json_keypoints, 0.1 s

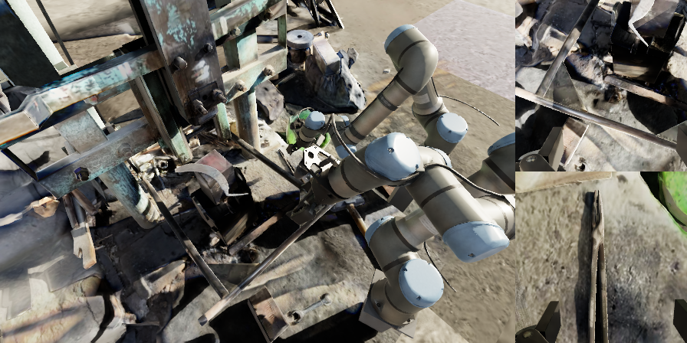R 586 -181 142, 25 -18 -95, -58 -81 0, 87. L 379 415 642, 49 -1 -87, 0 -100 2, 88. Camera 277 800 1262, 30 -54 -79, -87 -48 0
{"right": {"points": [555.9, -160.0, 256.6, 617.1, -137.5, 142.4, 554.8, -225.0, 142.3]}, "left": {"points": [319.4, 417.0, 746.7, 378.6, 361.5, 643.2, 378.6, 469.0, 641.4]}}

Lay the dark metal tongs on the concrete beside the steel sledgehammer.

{"right": {"points": [575.2, -165.4, 219.5, 624.5, -134.6, 101.5, 562.2, -222.1, 101.5]}}
